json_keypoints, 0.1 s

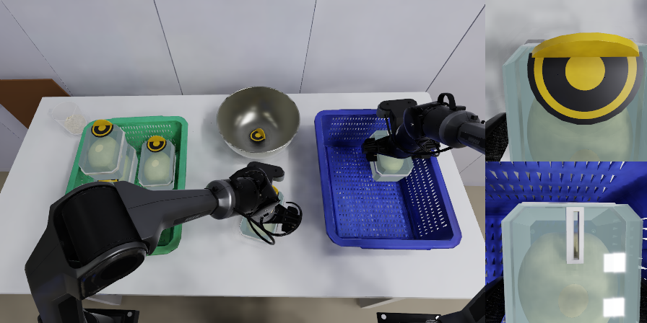R 400 -323 62, 24 -10 -97, 0 -99 10, 89. L 247 -8 46, 15 -3 -99, -29 -96 -1, 99. Camera 1 5 728, 50 4 -87, 2 -100 -4
{"right": {"points": [371.4, -311.4, 177.5, 400.2, -269.0, 56.1, 400.2, -377.5, 67.2]}, "left": {"points": [228.4, -3.8, 165.0, 229.3, -65.0, 45.7, 264.2, 49.2, 47.2]}}

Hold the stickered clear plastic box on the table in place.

{"right": {"points": [372.4, -310.5, 170.6, 400.8, -263.1, 49.0, 401.6, -379.6, 60.1]}, "left": {"points": [225.9, -3.7, 158.9, 225.8, -63.8, 39.0, 261.9, 50.3, 41.6]}}
